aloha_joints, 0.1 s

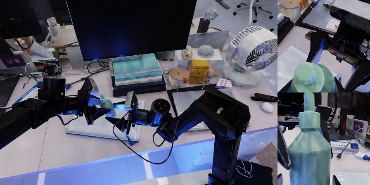R joints 34 106 35 78 -37 5, 294 34 171, 30 95 9, 95 -30 -1, 57. L joints -22 80 56 -14 46 26, 299 49 202, 21 -88 -43, -96 -27 10, 43. Camera -112 -8 714, 66 -11 -74, -16 -99 0
[-0.376, 1.398, 0.984, -0.251, 0.803, 0.458, 0.49, 0.598, 1.841, 0.607, 1.368, -0.645, 0.085, 0.64]

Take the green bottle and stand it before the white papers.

[-0.374, 1.394, 0.984, -0.252, 0.803, 0.461, 0.00, 0.514, 1.736, 0.488, 1.367, -0.729, 0.085, 0.66]
